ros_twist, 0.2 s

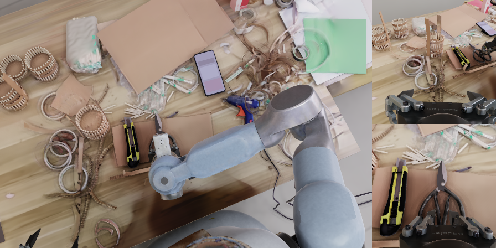R 408 -73 28, 43 -13 -89, -28 -96 0, 26. L 295 282 185, 60 -48 -64, -62 -78 1, 103. Camera 106 4 1322, 25 -13 -96, -47 -88 0

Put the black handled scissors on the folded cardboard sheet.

right_twist: {linear: {x: 0.004, y: 0.011, z: -0.017}, angular: {x: 0.00, y: 0.00, z: 0.00}}
right_gripper: {position: 0.000}
left_twist: {linear: {x: 0.000, y: 0.000, z: 0.000}, angular: {x: 0.00, y: 0.00, z: 0.00}}
left_gripper: {position: 0.103}
